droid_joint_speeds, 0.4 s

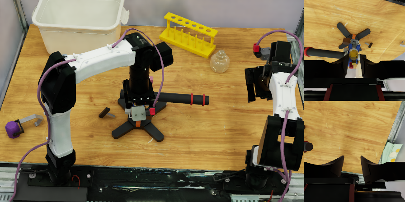R joints -10 59 50 -48 -11 -17, 239 -325 157, 56 9 -82, 17 -99 1, 55. L joints -55 98 90 -85 1 116, 200 69 173, -5 3 -100, -17 98 4, 37. Camera -668 0 1199, 64 2 -77, 3 -100 0

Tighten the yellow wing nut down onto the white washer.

[0.00, 0.00, 0.00, 0.00, 0.00, 0.00, 0.38, 0.01, 0.00, 0.00, 0.00, 0.00, 0.01, 0.58]
